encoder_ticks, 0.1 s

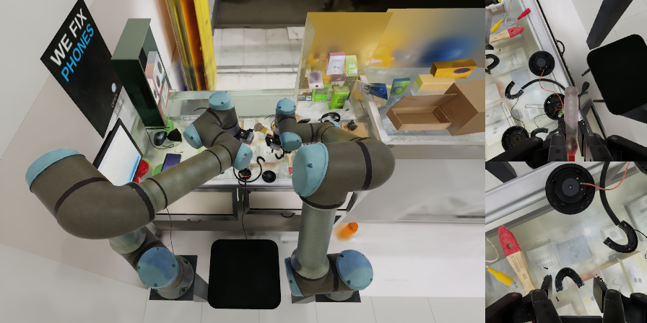R joints 95 -66 107 -131 -91 30, 553 -124 43, 0 0 -100, 40 91 0, 50. L joints 51 -87 112 -118 -100 -107, 433 62 184, -7 -16 -98, -93 38 0, 16. Camera -140 28 1090, 52 2 -85, 1 -100 -1
3129,1298,3261,559,1017,2384,50,2623,1054,3323,703,915,829,16

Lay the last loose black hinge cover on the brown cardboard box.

3124,1315,3271,532,1016,2359,50,2623,1053,3323,704,915,829,0
